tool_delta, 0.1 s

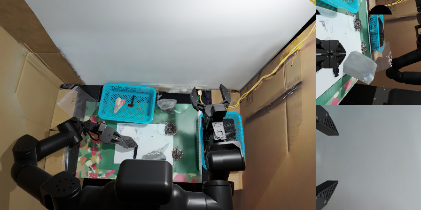R 206 951 396, -10 24 97, 99 -1 10, 108. L -127 1194 167, 91 29 -29, -31 0 -95, 1. Camera 1229, -1 95 30, 100 1 0

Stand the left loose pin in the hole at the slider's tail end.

L499501502500500500499
